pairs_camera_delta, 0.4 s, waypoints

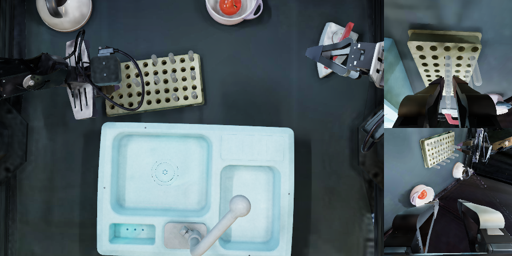R 202 -116 612, -79 -20 57, -59 0 -81, 31. L -165 -96 805, 51 -3 86, -13 -99 4, 8. Camera 875, 0 -4 -100

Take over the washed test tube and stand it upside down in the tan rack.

R: position x=+0 y=+0 z=+4 rotation rx=-0.7 ry=+0.3 rz=+0.0 grip=+1 | L: position x=-1 y=+1 z=+6 rotation rx=-0.1 ry=-0.3 rz=+0.0 grip=-8
